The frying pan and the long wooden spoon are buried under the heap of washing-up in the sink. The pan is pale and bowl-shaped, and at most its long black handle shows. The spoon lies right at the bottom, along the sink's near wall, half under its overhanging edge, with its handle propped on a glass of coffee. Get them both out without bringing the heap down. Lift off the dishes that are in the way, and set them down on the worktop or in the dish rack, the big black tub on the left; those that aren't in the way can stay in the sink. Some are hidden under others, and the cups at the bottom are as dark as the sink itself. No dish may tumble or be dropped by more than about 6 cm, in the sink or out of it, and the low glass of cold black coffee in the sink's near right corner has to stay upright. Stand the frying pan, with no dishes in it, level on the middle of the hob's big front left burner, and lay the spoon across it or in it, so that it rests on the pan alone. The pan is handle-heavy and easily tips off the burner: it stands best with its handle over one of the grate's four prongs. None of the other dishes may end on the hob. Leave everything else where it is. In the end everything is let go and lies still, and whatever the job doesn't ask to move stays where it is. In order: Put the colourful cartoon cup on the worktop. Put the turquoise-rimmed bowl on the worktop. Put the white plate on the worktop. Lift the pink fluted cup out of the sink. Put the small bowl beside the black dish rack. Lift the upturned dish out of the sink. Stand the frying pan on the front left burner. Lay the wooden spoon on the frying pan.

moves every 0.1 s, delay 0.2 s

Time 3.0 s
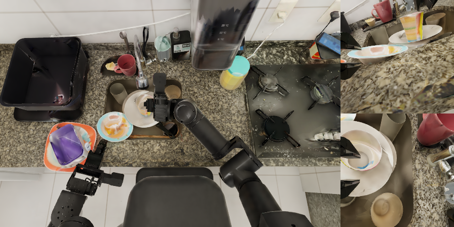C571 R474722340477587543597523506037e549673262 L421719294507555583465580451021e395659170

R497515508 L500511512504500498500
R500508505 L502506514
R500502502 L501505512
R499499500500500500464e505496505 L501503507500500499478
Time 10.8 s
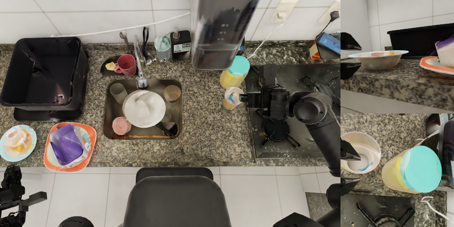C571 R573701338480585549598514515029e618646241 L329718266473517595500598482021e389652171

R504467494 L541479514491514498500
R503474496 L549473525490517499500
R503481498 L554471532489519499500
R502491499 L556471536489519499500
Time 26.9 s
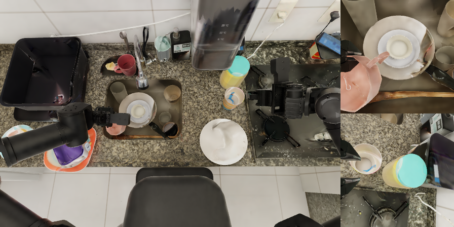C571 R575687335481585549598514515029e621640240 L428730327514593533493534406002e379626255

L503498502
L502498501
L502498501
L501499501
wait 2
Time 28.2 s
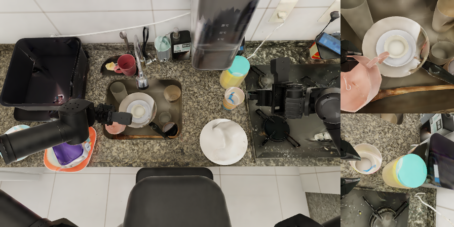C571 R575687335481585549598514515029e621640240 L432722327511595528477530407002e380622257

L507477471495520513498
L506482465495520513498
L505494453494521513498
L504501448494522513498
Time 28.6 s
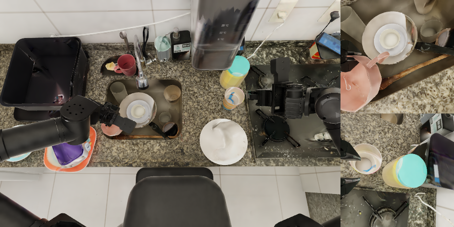C571 R575687335481585549598514515029e621640240 L435712317499598520448517416002e380615257

L503511447494520512498
L502515452495517510498
L500516462496513507498
L500515472497509505498
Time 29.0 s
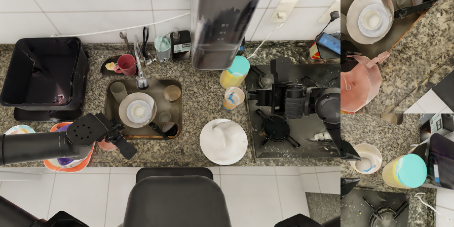C571 R575687335481585549598514515029e621640240 L437714298488598516425502434002e380612257

L499514484498504503498
L499514491
L499509497
L499504498
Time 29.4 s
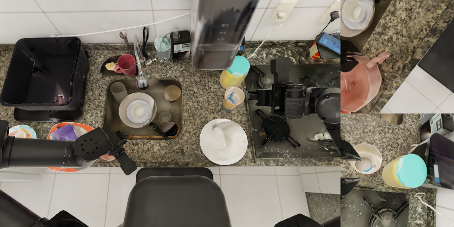C571 R575687335481585549598514515029e621640240 L437719292485598515420497440002e382613260

L499501499
hold
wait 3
L499501499499500500520
L499501499499500500520
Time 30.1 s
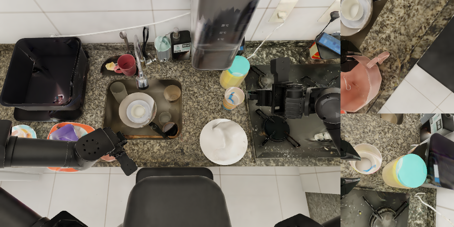C571 R575687335481585549598514515029e621640240 L437720291485598515420497440002e382614260

L499500499500500500516
L500500500500500500505
L501492499
L503485498
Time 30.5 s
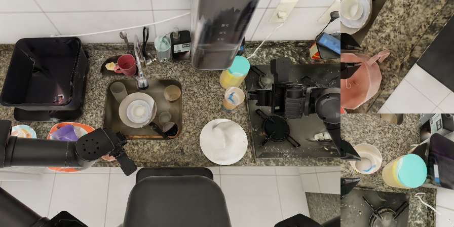C571 R575687335481585549598514515029e621640240 L437720291485598515420496441020e382613260

L506474498
L507468497
L507473505
L506481512500500498500
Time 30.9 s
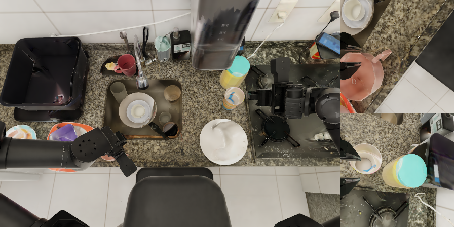C571 R575687335481585549598514515029e621640240 L438712289484598514420495440020e381611258

L506492525500500497500
L506499536500499496500
L504514542499499494500
L503526544499499493500
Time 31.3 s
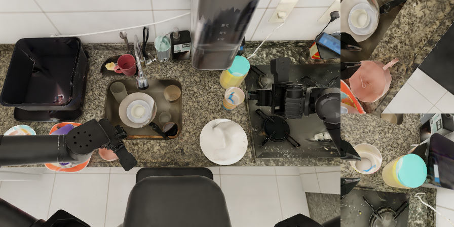C571 R575687335481585549598514515029e621640240 L440708297488599512420498440021e381609258

L499540545498499492500
L499549546498499491500
L495554543499498491496
L495555540499498491500
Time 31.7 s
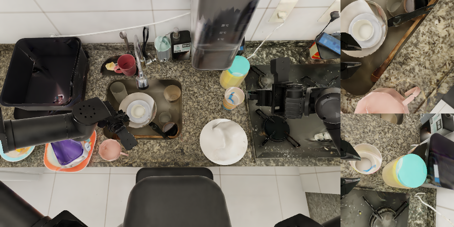C571 R575687335481585549598514515029e621640240 L442719313499599511420506440021e386613265

L493549530499498493500
L493543523500498495500
L494531513500498497500
L496522507500499498500
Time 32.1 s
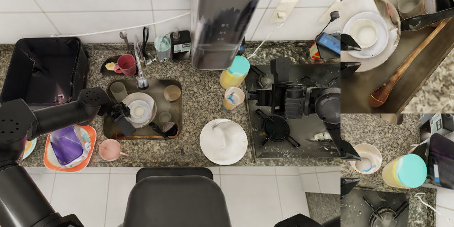C571 R575687335481585549598514515029e621640240 L439741329512599511423517438018e395625273

L499510503
L500504500
L502500500
hold
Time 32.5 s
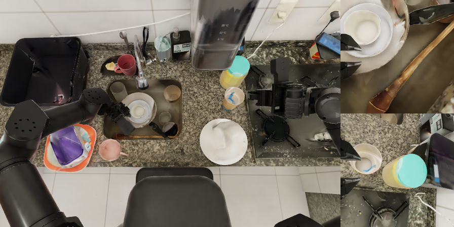C571 R575687335481585549598514515029e621640240 L438746331514598511424518437018e399631274

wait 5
L501507501
L502514501
L501518500501500500500
L501518501
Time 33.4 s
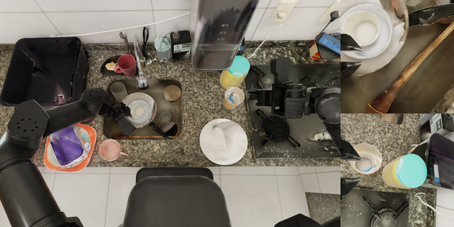C571 R575687335481585549598514515029e621640240 L439749331514598512424518438018e400632275

L499517500500500501493
L498515499500500501494
L498509498500499501485
L500500500500500500487
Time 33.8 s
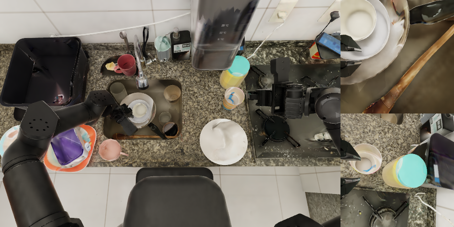C571 R575687335481585549598514515029e621640240 L440753333515598513424520438012e403636276

L500500500500500500494
hold
L498500501
L498500501
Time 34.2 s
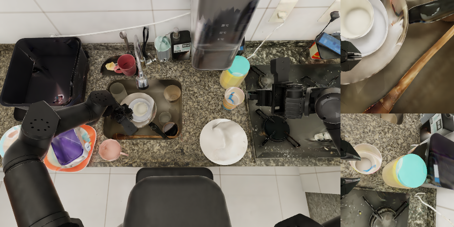C571 R575687335481585549598514515029e621640240 L441753333515598513424520438000e402636276

L498500501
L498494501501498499514
L499489500502497498507
L501481502503495497508
L503476502504493496500
L509480503504492495513
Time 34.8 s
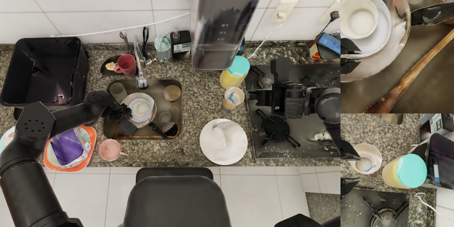C571 R575687335481585549598514515029e621640240 L440750333516597516427523436007e399634274

L515487503504492495511
L517494503504493495514
L515497502503494496508
L508500499501497498505
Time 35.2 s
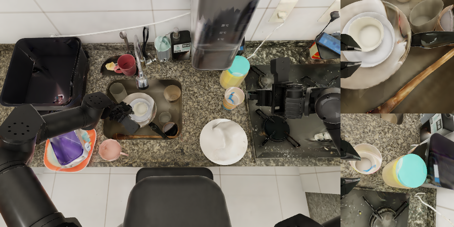C571 R575687335481585549598514515029e621640240 L444744335520595525436532430020e395631272

L504500499
hold
hold
L501505501
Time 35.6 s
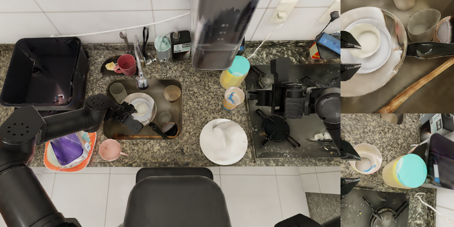C571 R575687335481585549598514515029e621640240 L446744335521594526439533428025e396632272

L502510502501500499500
L504516503
L505520504500500498500
L505518504
L502516503
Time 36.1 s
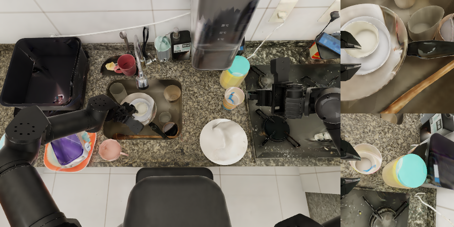C571 R575687335481585549598514515029e621640240 L448749336523593528439536429025e398635273

L502508502500500499475
L501503500500500499475
L500500500500500500484
L499502499500500501493
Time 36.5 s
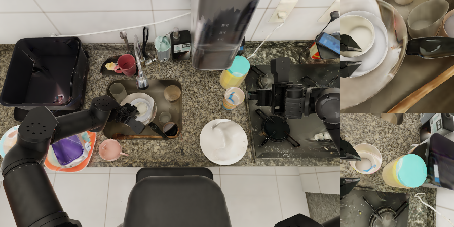C571 R575687335481585549598514515029e621640240 L449753338524593528440537429007e401639274

L499502499500500500493
L500502498500500500493
L499501498
L499501498
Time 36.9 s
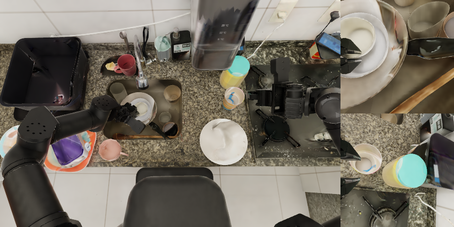C571 R575687335481585549598514515029e621640240 L449753338524593528440537429007e401639274

L499501498
hold
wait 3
L500496500
L500491499
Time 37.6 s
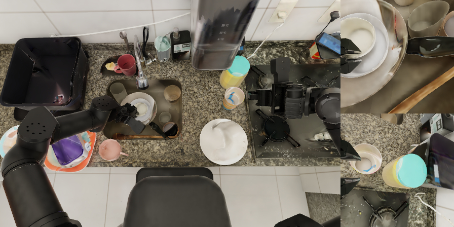C571 R575687335481585549598514515029e621640240 L448753338524593528440537429006e400638273

L499482500
L498474504501499500495
L493469504500496500495
L490468502500495500495
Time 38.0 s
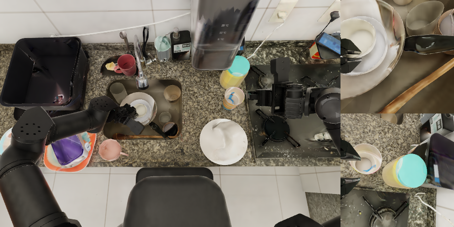C571 R575687335481585549598514515029e621640240 L448750335523594527440535428006e398636272

L491473503501495499495
L494479504501496499495
L498488504
L501492506
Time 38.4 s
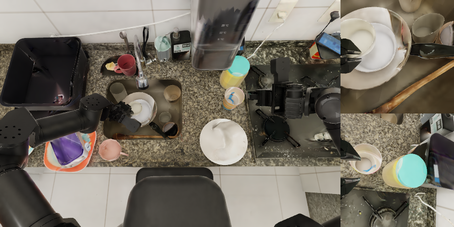C571 R575687335481585549598514515029e621640240 L443740334520594526444533424006e392630269

L502495505
L502495506
L502495506
L502495506
L502496504
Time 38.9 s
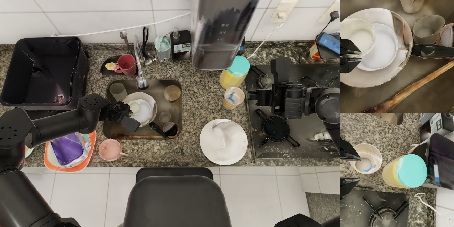C571 R575687335481585549598514515029e621640240 L443739334520594527444534424006e391630269

L501497502
L501499501
hold
hold
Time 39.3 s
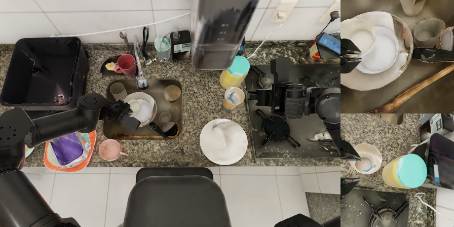C571 R575687335481585549598514515029e621640240 L443738335520594528445534424005e391629268

hold
L495496500500499500495
L491492499500497500495
L482482498499494501495
L477475495499493501495
L468466496499490500495
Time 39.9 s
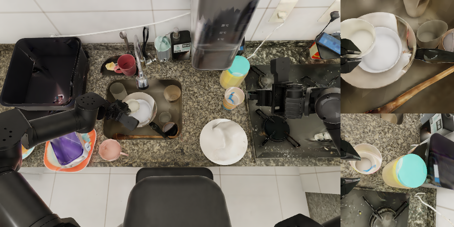C571 R575687335481585549598514515029e621640240 L439735334519594527448533421005e388627265

L463462494498487500495
L458463496499486501495
L459466497499486501495
L459478498499487501495
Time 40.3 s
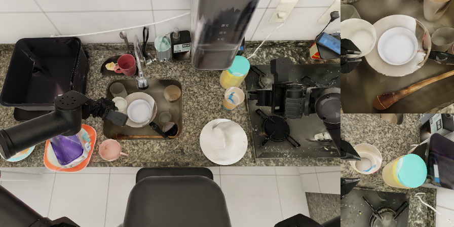C571 R575687335481585549598514515029e621640240 L424722332513595528462531413005e379622256

L460488499499488500495
L461501498498488501495
L461508498498488501495
L472513497498492501495
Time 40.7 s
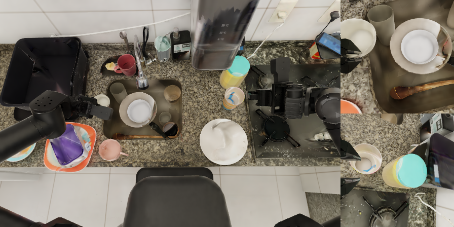C571 R575687335481585549598514515029e621640240 L408716331507596528478529407005e374620248

L480515497498495501495
L492514498
L498513498
L500509498
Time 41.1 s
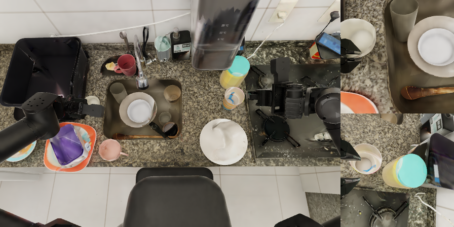C571 R575687335481585549598514515029e621640240 L399721331504596527486527405005e374621247

L500505498
L500502499
L500502498
L500502498
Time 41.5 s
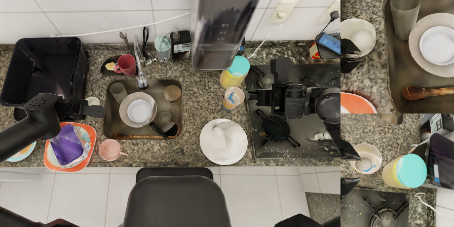C571 R575687335481585549598514515029e621640240 L399723331504596527486527405005e374622248

L500502498
L500502498
L500502498
L500501498
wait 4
L500501499500500500517
L500501499500500500517
L500500500500500500514
L500497504
L500497504
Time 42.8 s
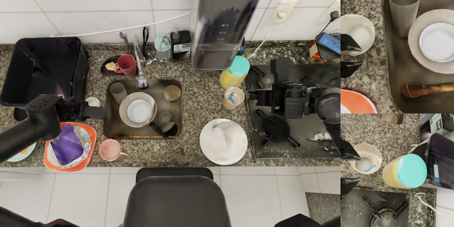C571 R575687335481585549598514515029e621640240 L400724329504597525485525404020e374622248

L500497503
L500498503
L500498502
hold
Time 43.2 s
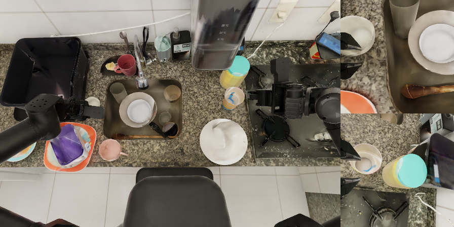C571 R575687335481585549598514515029e621640240 L400723330504597526485526405021e374622247

L499493499
L499486497
L498477496
L500471495
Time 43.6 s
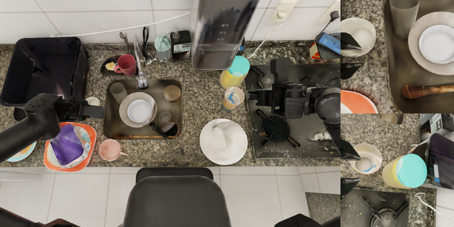C571 R575687335481585549598514515029e621640240 L399721329504597526486526404021e373621246

L509475497501502500500
L518482499500504499500
L531491501500508499500
L540496504500510499500
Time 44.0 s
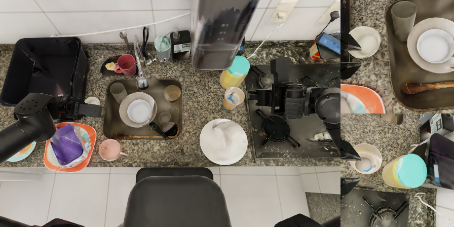C571 R575687335481585549598514515029e621640240 L402712328504597525483526405021e372619243

L549509509501513498500
L551520514501514498500
L551532517501515499500
L551537521503515499500
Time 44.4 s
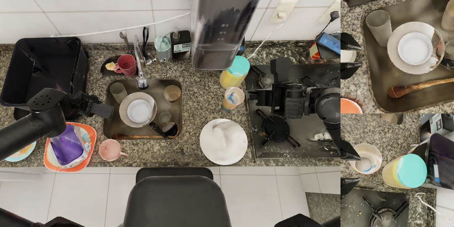C571 R575687335481585549598514515029e621640240 L420714332511596526469528409021e377620252

L550542521503515499500
L549543521503515499500
L547542522503514500496
L545541521503513500500
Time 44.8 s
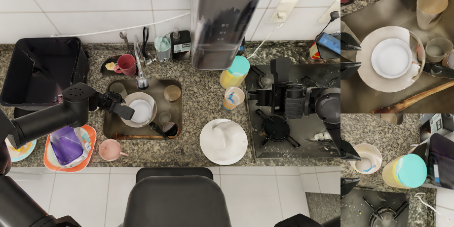C571 R575687335481585549598514515029e621640240 L441728342519594528451534420021e391626268

L538535518503511500500
L531530514503509500500
L520521510503506500500
L514515506502504500500
